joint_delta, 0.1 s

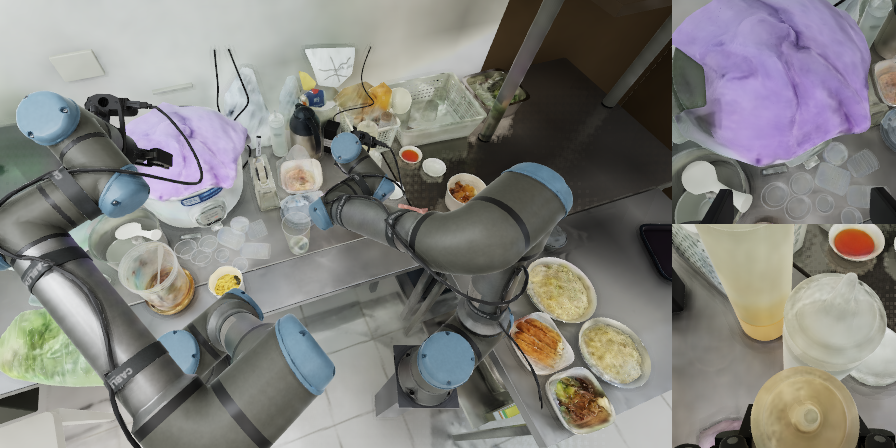R joints -50 -103 -114 -39 65 61, 597 -137 137, 45 -22 -87, -42 -91 0, 55. L joints -45 -53 -109 -85 72 41, 371 373 433, 49 2 -87, 2 -100 -2, 88. Camera -176 -35 1070, 53 -2 -85, 0 -100 2

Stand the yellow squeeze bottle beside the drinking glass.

R509540490466497510460
